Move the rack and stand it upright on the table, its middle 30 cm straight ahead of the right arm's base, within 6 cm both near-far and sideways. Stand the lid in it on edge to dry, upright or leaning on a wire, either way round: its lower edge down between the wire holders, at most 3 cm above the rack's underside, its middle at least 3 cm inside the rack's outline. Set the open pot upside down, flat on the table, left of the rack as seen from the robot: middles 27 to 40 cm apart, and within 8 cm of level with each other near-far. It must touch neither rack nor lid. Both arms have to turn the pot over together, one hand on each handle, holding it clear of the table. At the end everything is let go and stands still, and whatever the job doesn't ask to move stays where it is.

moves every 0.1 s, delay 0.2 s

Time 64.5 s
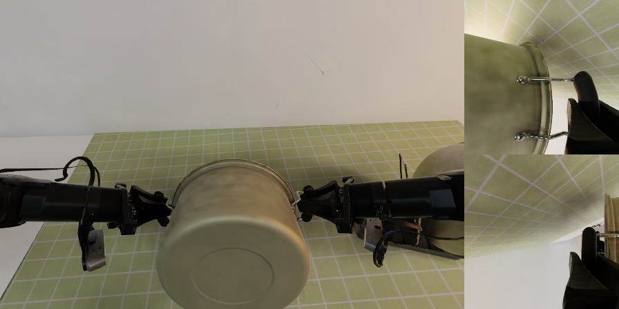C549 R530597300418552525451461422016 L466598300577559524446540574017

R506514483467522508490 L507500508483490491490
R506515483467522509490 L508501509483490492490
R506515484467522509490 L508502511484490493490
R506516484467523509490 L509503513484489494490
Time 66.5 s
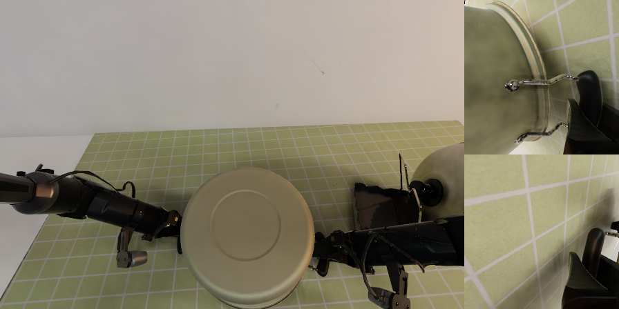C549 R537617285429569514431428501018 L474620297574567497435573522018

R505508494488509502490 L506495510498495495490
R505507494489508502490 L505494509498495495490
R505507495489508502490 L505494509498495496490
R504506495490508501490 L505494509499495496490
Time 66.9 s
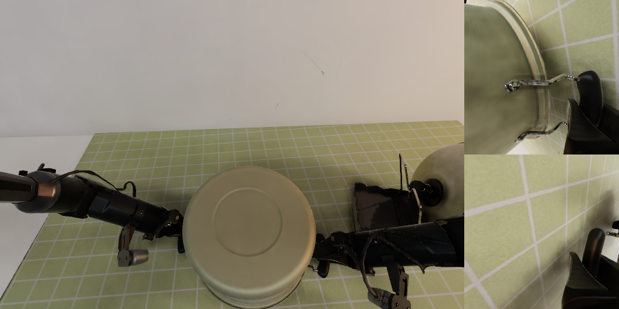C549 R537617284429569514431428505018 L474620297574567497435573520018

R504505497492507501490 L505494509500495496490
R503503499495505500490 L503495508501497496490
R502502500498503500490 L502495507501498497490
L501495505
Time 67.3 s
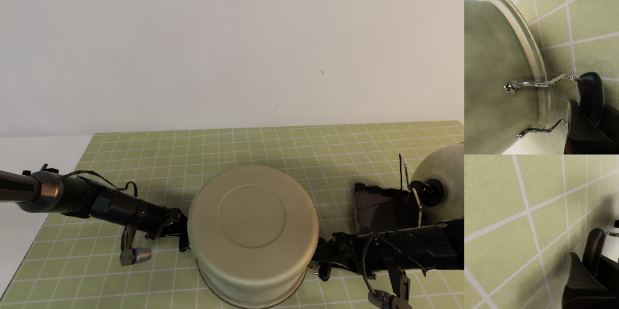C549 R538619283428569512433427514018 L475620298576565498436575515018

L500495504
L499496503
L499496503
L499497503
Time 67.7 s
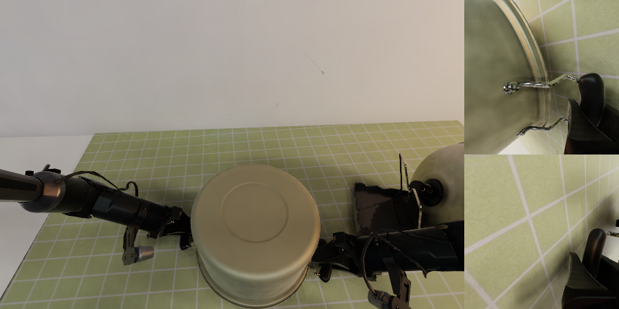C549 R538619282428569512433428517018 L476620298576564498436576515017

L499497502
L498497502
L498497501
L499497501
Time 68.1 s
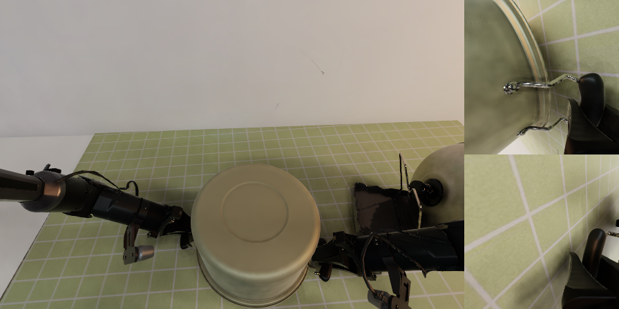C549 R538619283429569513433427516018 L476620299577564499436576515017

L499498501
L499498501
L499498501
L499498501
L499498501
L499498501
L499498501
L499498500
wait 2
R498497500500499500515 L502496499500500500515
R496495501500499500515 L504493499500500500515
R499495500500499500512 L500494500500500500513
R501495496503495500500 L501498495498502499500
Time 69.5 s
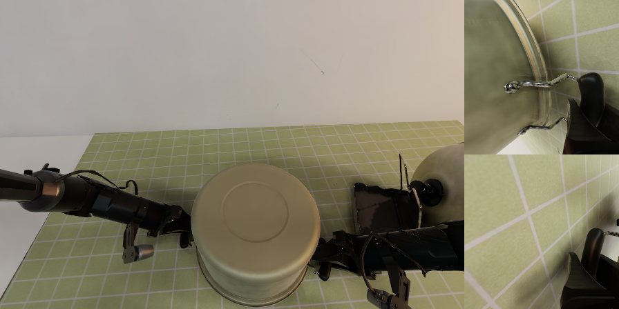C549 R539619284430569514434428521030 L474618301576565502435575516030

R505496494505492500500 L501498492496503498500
R506496492505491500500 L501498492496504497500
R506495489505491500500 L500496491495504496500
R506494486505491499500 L500496490495504496500
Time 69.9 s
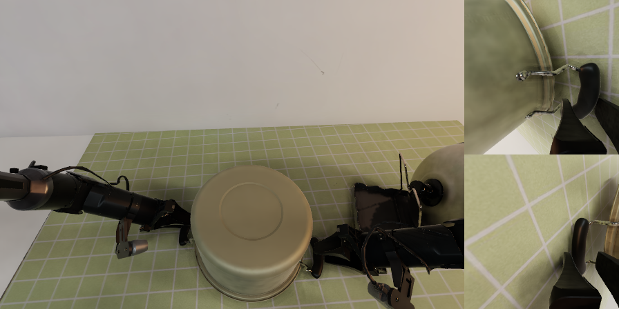C549 R543619285431571517434429526031 L470618303574567505433572517032

R508477484509490503500 L497481488497504495500
R509460483512489507500 L496467487499504494500
R502447483516488513500 L503453485504502494500
R493442483516486516500 L512447483508501495500
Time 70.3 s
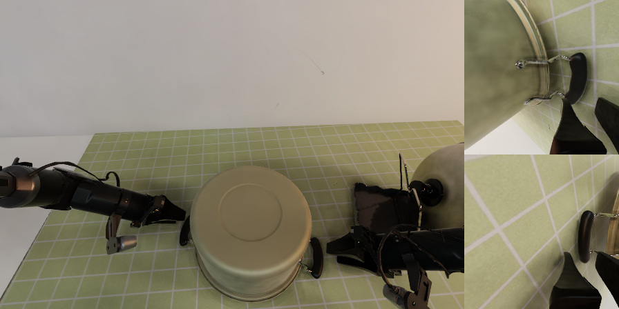C549 R548616285433571521433430524031 L466614304575566507434573518032

R484443484516486517520 L521450480509500495519
R480443486517486515520 L526453479509499494519
R478451488516487513529 L528462481506500492529
R478459489514488510520 L528470483504502492520
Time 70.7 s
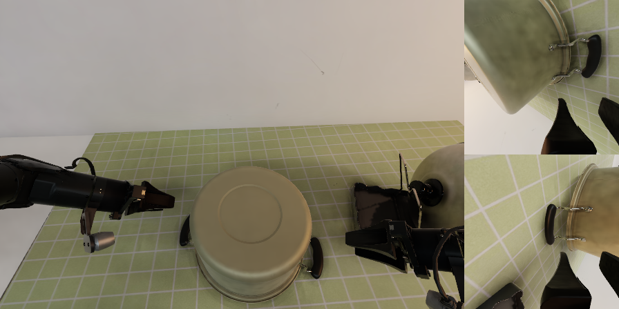C549 R550600284423558529443419510045 L465597303575564519434569528045

R482473490510490507510 L524484485500503493510
R486482491508491505500 L520494486496504494500
R488488491506491503500 L517500487495504495500
R488490490505490502500 L516502487494504495500
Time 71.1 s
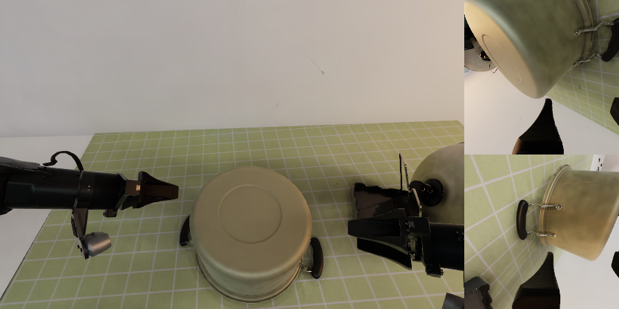C549 R547590284418548532449414500069 L468587302576559528435568533069

R489491490505490502500 L516502487494504495500
R489491490505491502500 L516503487494504495500
R491492491505492501500 L512502489495504496500
R495495494504494500500 L507502494497502498500
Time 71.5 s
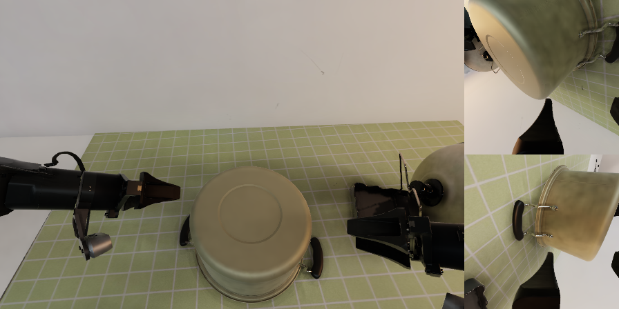C549 R546589283417547531451413498069 L469587301577558526436569533069

R498498497502496500500 L504502497
L501503499
L500502500
L499502501
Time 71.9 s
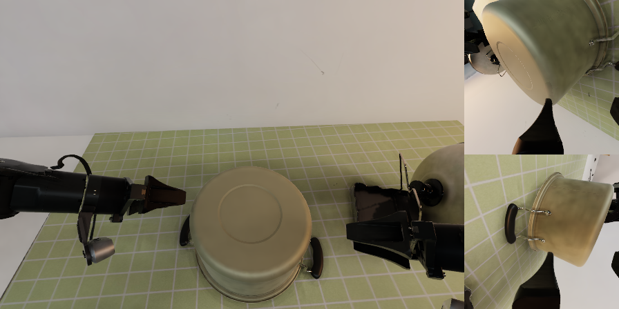C549 R544587281415545528452413492069 L472587299579557523439572533069

hold
hold
hold
hold
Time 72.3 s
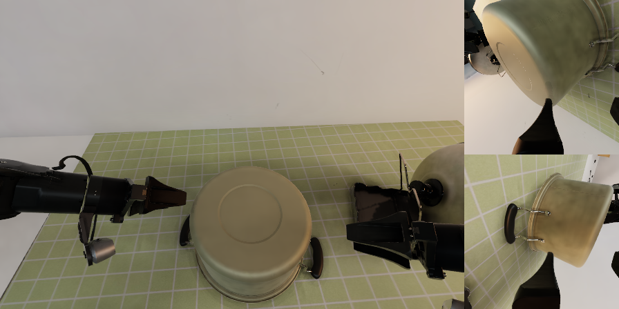C549 R544587281415545528452413491069 L472587299579557522439572532069

hold
hold
hold
hold
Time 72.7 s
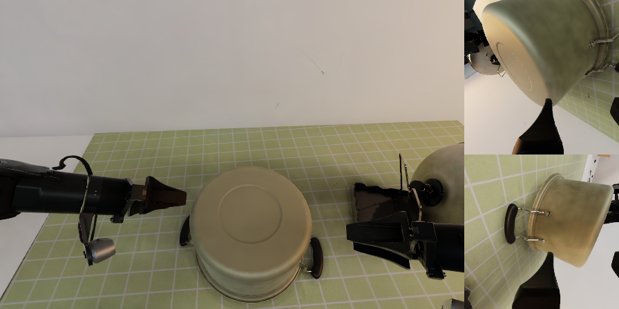C549 R544588281415545527452413492069 L472587299579557522439572532069

hold
hold
hold
hold
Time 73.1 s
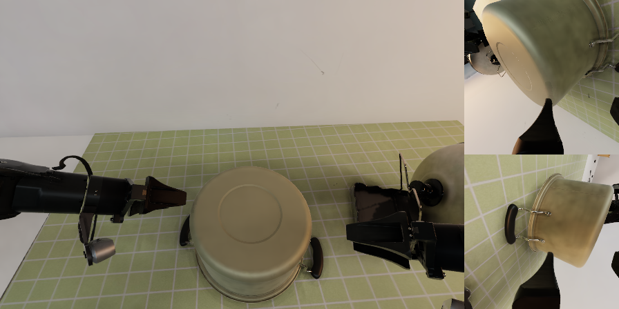C549 R544588281415545527452413492069 L472587299579557522439572532069

hold
hold
hold
hold
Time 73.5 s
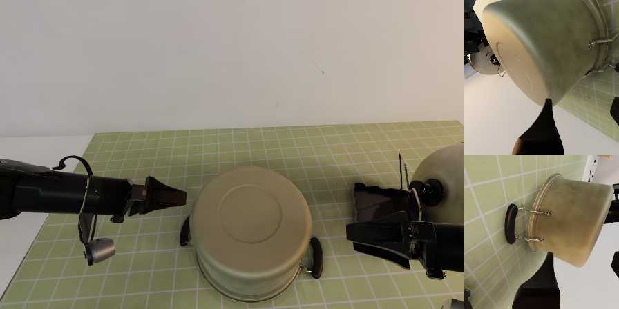C549 R544588281415545527452413492069 L472587299579557522439572532069

done
